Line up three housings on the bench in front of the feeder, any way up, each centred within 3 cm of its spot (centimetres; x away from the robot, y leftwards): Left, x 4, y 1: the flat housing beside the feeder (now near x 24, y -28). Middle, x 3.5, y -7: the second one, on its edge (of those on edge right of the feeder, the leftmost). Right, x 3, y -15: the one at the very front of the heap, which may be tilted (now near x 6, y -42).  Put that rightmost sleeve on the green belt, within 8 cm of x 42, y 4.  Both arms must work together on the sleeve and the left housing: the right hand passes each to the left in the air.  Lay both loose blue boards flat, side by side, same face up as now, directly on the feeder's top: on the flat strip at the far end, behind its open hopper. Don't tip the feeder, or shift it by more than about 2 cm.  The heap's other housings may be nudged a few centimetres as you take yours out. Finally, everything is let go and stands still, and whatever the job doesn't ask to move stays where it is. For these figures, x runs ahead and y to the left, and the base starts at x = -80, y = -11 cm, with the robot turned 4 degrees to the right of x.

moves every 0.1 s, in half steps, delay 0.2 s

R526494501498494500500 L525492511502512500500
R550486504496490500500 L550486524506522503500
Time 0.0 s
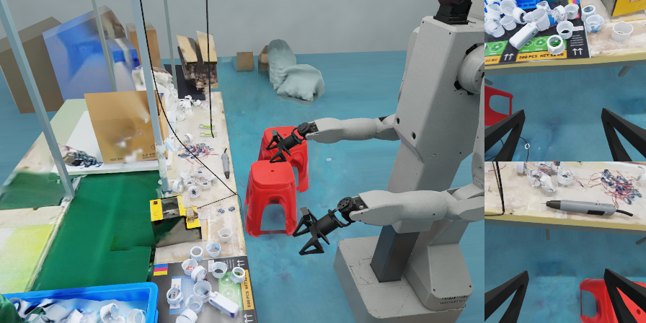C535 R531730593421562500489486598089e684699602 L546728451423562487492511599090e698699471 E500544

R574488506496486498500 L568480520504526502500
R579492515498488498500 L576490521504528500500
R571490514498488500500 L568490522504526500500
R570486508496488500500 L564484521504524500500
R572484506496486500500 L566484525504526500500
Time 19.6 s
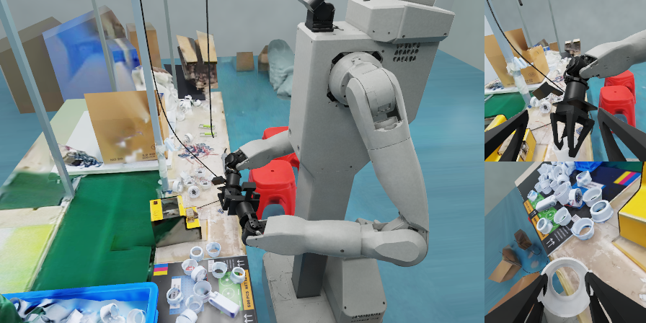C535 R486729494491544411421552533044e589696588 L493698488475500597595520524080e613686416 E500544

R504476515469504476500
R507476511471504476500
R509478509471504476500e511500495
R509476509471504476500e511498495
R506478513471504474500
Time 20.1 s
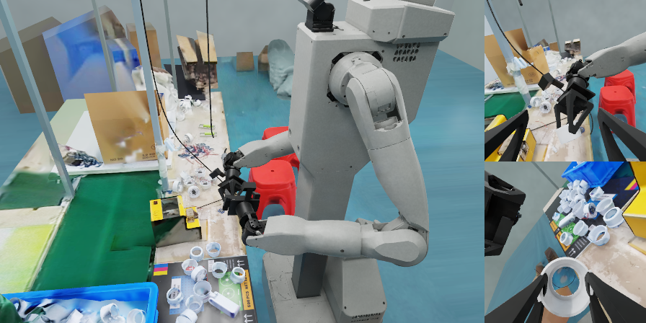C535 R486722498495518402435574517044e591696586 L493698488475500597595520524080e613686416 E500544

R505476511471504474500
R508474503471504474500
R508472501471506474500
R508474499471506474500e520498488
R509474495469506472500e521496493
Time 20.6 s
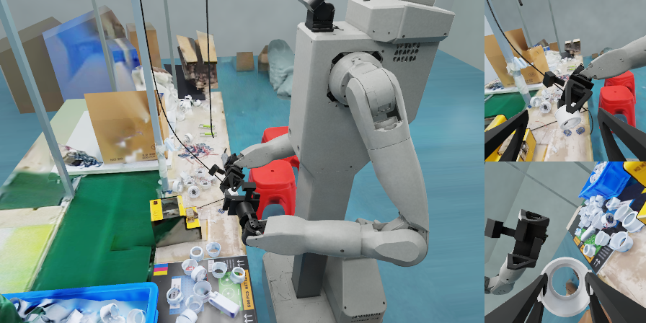C535 R487714501492494401453588499044e594696581 L493698488475500597595520524080e613686416 E500544

R508476497473506472500
R508476499475506475500
R506472497471508474500e531494476
R508470487471508472500e531492482
R510474487475506473500
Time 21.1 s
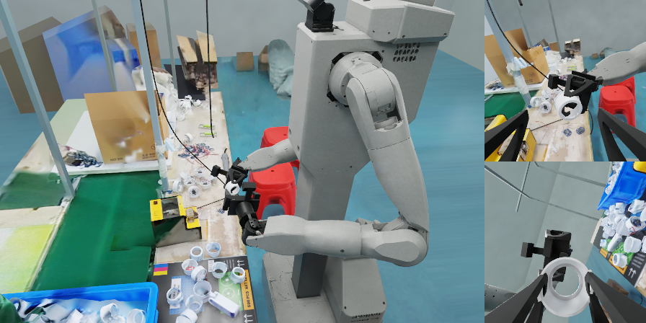C535 R487706502481471406473593476044e600695575 L493698488475500597595520524080e613686416 E500544

R509484493484504484500
R505482493485504488500e516496500
R503482492486504486500e512496514
R502484498487504488500
R504488499489504491500
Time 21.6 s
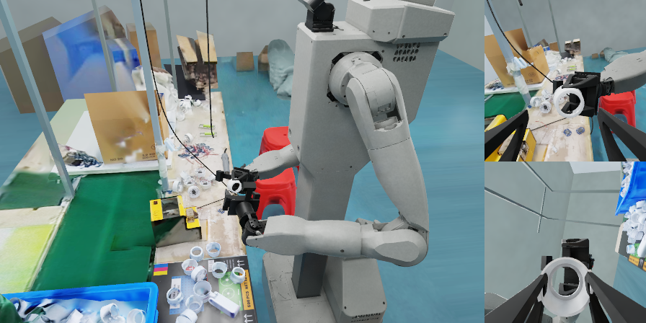C535 R489700498471458414489591459044e606694571 L493698488475500597595520524080e613686416 E500544

R504492497489504489500e510496517
R505486491487504488500e507496527
R509488491491500491500
R502494502497502494500
R499496506e499498522
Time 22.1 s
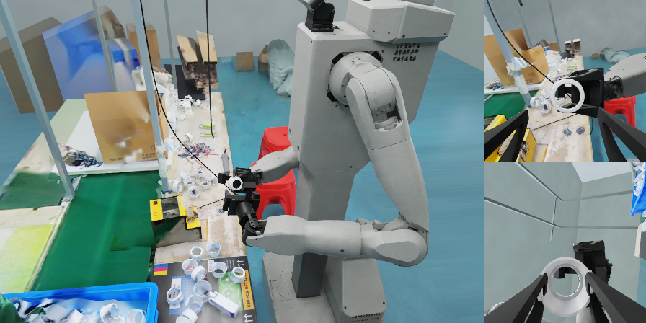C535 R490697495466453419495588452044e608693573 L493698488475500597595520524080e613686416 E500544

Re494500528
R504502499
R500504502
hold
hold
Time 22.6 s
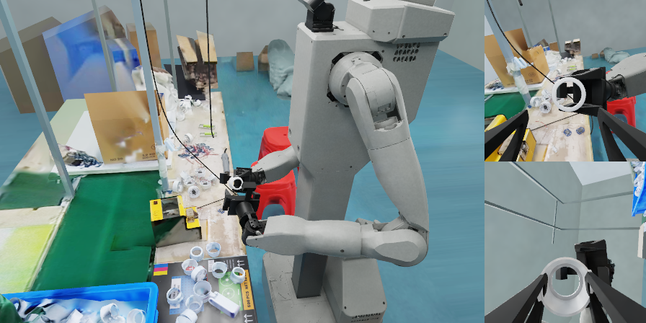C535 R491697496463453420496587450044e609693575 L493698488475500597595520524080e613686416 E500544

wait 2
L500500514500500500494
L499502526500500500494
Re482500548 L497502542500500500495
Re476500563 L494500548
R499502504 L492496543
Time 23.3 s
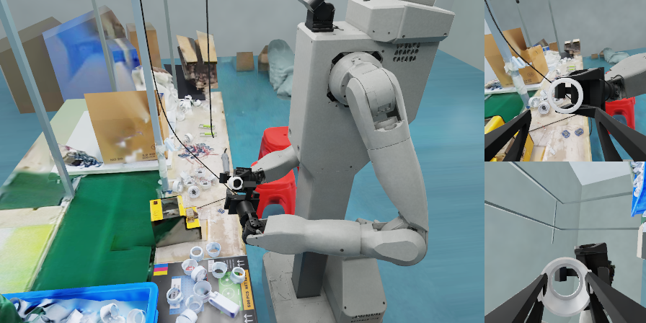C535 R490697496462453420496587451044e608693577 L494699492476500597595519524074e613687417 E500544

R499502504 L491492535
Re478498546 L491494525
Re473498553 L494496519
R504502497 L495496509502500502494
R495504511 L496498503500500500494
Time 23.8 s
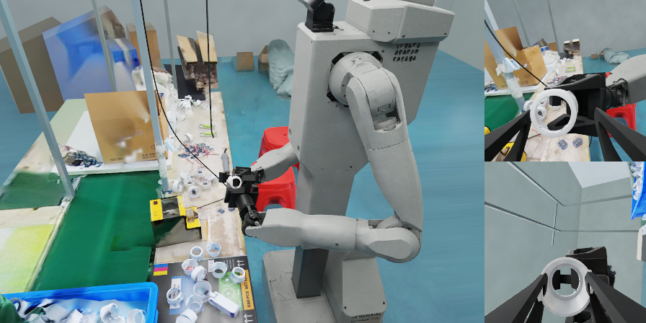C535 R492696495463452420497586449044e604693586 L493699500476500597595519524073e612689422 E500544

R495502505 L498498502500500500488
L498498502500500500488
L498500502500500500488
L500500502500500500488
L500498502500502500488
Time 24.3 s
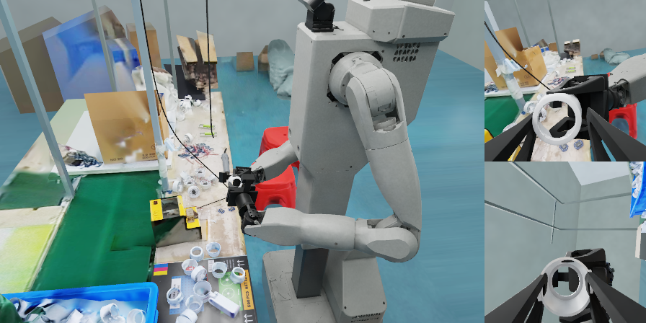C535 R490697497463453419495587452044e602693590 L492698500475500597595519525052e611689422 E500544

L504500502500502500488
L504500502500502500488
L504500502500502500494
L504500502500502500494
L504500502500502500494
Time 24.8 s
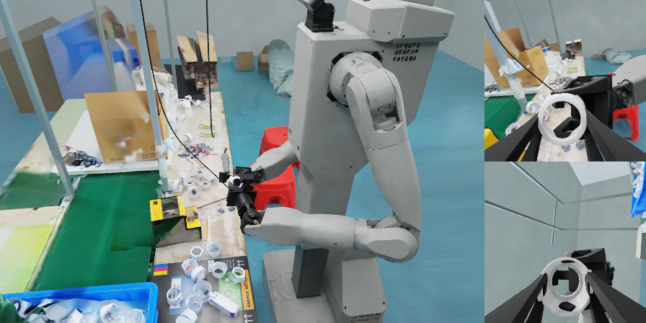C535 R490697497463453420495587451044e602693590 L491698500474500597595520525044e611689422 E500544

L504500502500502500504
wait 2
R500498500500500500528 L502502502
R500500500500500500528
R500500500498500500519
L496498499
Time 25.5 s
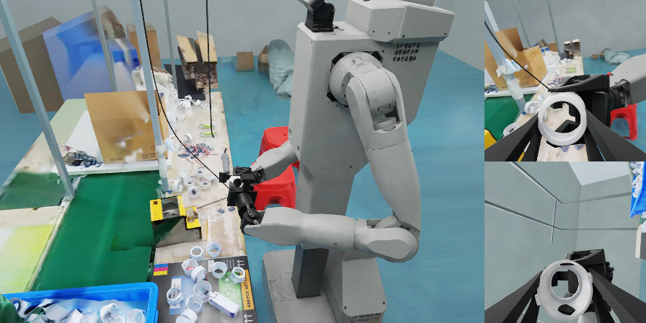C535 R490697497463454419496587452068e602693590 L493698500476500597595519523044e611689422 E500544

L496498499
hold
hold
hold
hold
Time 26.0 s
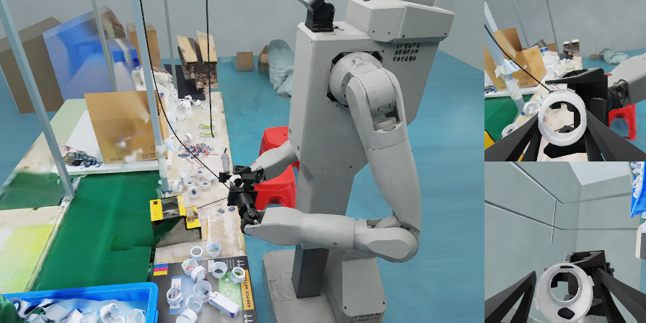C535 R490697497463453420495587451071e602693591 L493698500476500597595519523044e611689422 E500544

R508510519
R517522538
R517532542510502499500e500482563 L501502478
R513540540518502498500e499480570 L504502456498498498500
R496530532526504501500 L481504441493490493500
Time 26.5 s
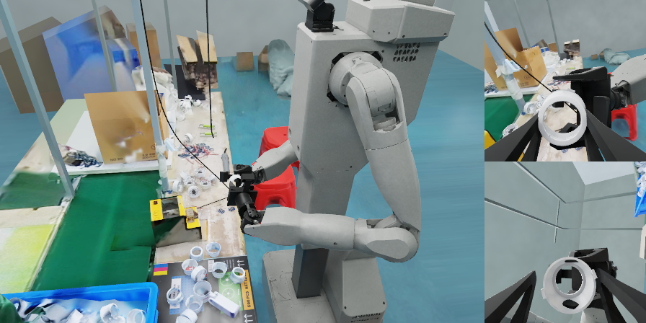C535 R492699501463453420495587451071e602692594 L492698500476499597595519524044e611689421 E500544

R486518514530508504500 L463512439488486486500
R490504503520506505500 L470506464493490491500
R492502497518504502500e500494518 L462506469491488491500
R487508494526506503500e498494516 L446510465490482485500
R486506500526506503500 L446508465490484485500
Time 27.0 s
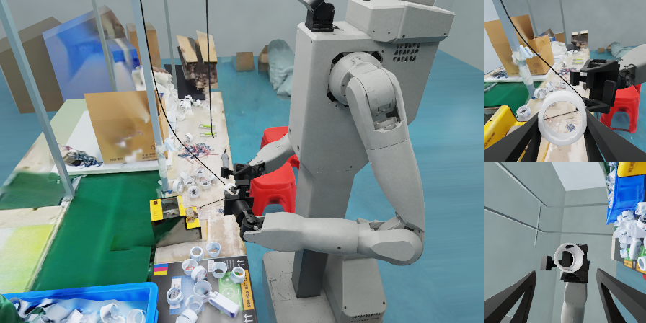C535 R489705504459472413492596473071e602689603 L485700488465509593593512534044e609688418 E500544

R484506502524506503500 L440510462488484486500
R481510504528506504500 L438514464486482486500
R484508502526506503500 L442514466488482486500
R482504502524506505500 L442514464490482487500
R479508503526508503500 L438520464488480484500
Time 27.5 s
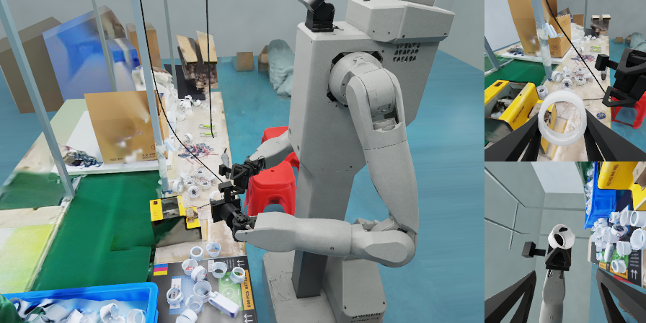C535 R486708504455490411490599493071e602689604 L472703480454523586589504546044e604689417 E500544

R482510502526506503500 L442518468488482486500
R479506503524506505500 L441516470490484487500
R475510505526506503500 L438522468490482485500
R475506505526506503500 L440522468490482485500
R473502505526506505500e493506489 L443522475488484486500
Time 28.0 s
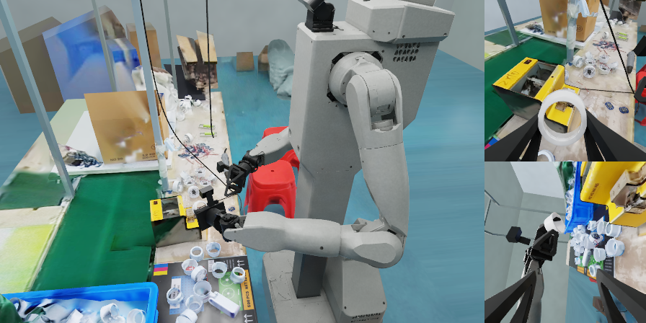C535 R481713504450511414489598519071e601689605 L455709470444539573579497562044e594690418 E500544

R471504506526508505500e494508487 L439526474488482484500
R473508505524508503500 L441526472490482485500
R473504503522506505500 L439524472490482487500
R469504504524506505500 L439528474488482484500
R471506504524506503500 L443530477490484485500
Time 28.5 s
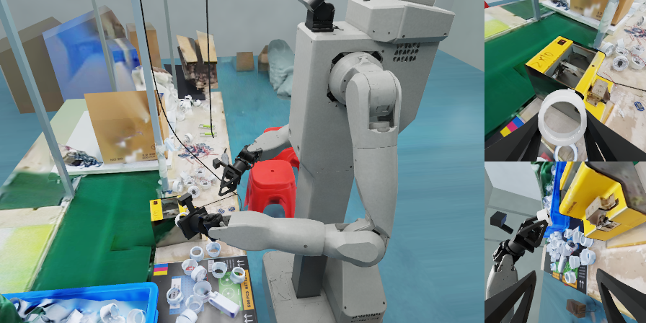C535 R474717508445530422488590543071e598690603 L441717463440554559567494574044e582692421 E500544

R469504504524508503500 L440528478490484487500
R467504504526508505500 L439532476488482484500
R469504502524506505500 L442532479490482485500
R467504504522506505500 L440530480490482487500
R465506508524506503500 L440536480490482485500
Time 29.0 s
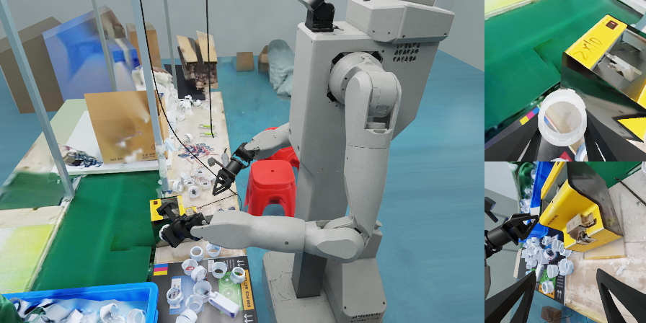C535 R468720509441544433489579561071e594692602 L429725457440567545555493583044e569692425 E500544

R465508508524506503500 L442538482490484485500
R461508507524506503500 L442534482490484485500
R463514509526506503500e473512472 L440536480490482485500
R463512509526506503500e473512472 L440538482490482485500
R461512509524506503500 L443540489490484485500
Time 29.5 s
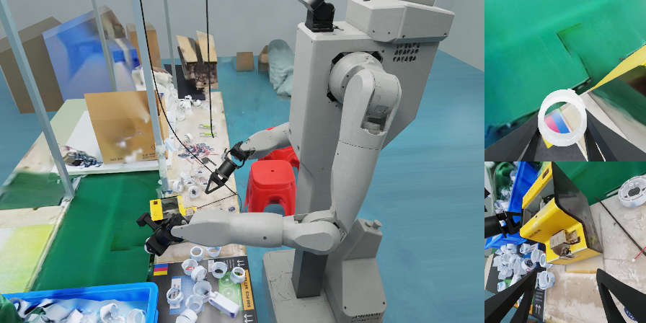C535 R459723512435557449492561579071e586694598 L414737450445579526538496592044e552690434 E500544

R459512509524506503500 L443542491490484485500
R460510513522506503500 L449540489492486487500
R458512513524506503500 L454546494493488489500
R454516512526506501500 L458554495495490491500
R465510508518504500500 L472540498497494494500
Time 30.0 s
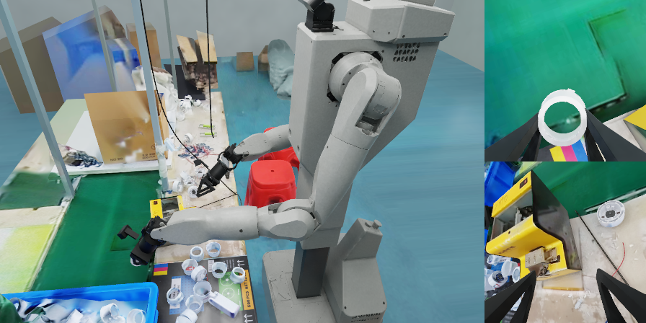C535 R451727516432564464495544589071e579696593 L403747447452587514526499596044e537686442 E500544

R463504509516504502500 L482534502
R458510517522506503500 L482536502
R456518517524506501500 L490538497
R452514514522506503500e466506463 L496526499
R454508514520506503500e471506460 L494508503
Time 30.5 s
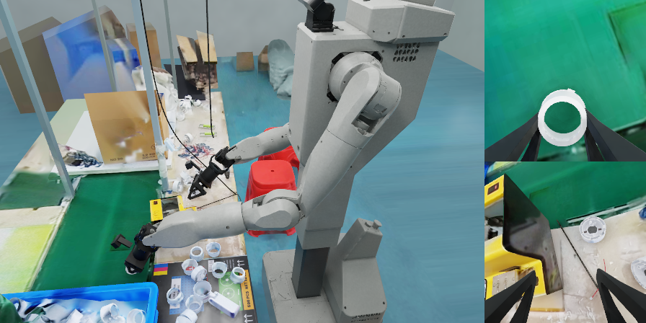C535 R440732520430569482499524597071e570697588 L399759447455589511523500597044e528681447 E500544

R463510507518504500500 L494500501
R463510509516504502500 L498498498500500500526
R458508517518504502500 L500500498500500500526
R463508518516504502500e480502467 L500500498500500500518
R468506512514504502500e486502464
